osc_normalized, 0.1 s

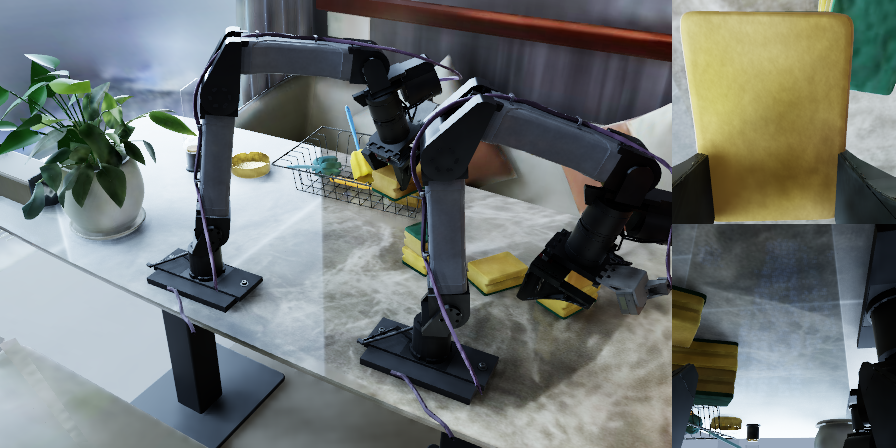R 104 -364 135, 4 24 -97, -99 16 -1, 87. L 242 -46 176, 41 -12 -90, -32 -95 -2, 54. Camera -791 -494 757, 75 42 -52, 48 -87 0

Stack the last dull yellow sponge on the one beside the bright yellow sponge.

[0.000, 0.000, 0.000, 0.000, 0.000, 0.000, -1.00, 0.004, -0.090, -0.011, -0.003, 0.000, -0.046, 0.01]
